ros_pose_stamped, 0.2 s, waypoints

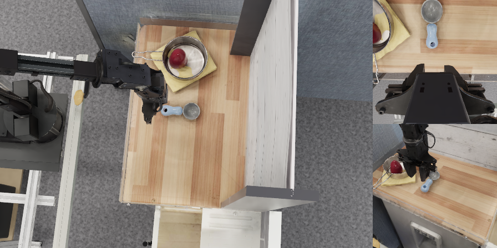R 236 41 91, 1 0 -100, 3 -100 0, 30. Camera 325 -188 959, -2 22 -98, 100 8 0
pose: {position: {x: 0.2362, y: 0.0415, z: 0.0908}, orientation: {x: -1.000, y: -0.015, z: -0.007, w: 0.000}}
gripper: {position: 0.0305}

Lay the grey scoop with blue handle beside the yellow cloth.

finished: true
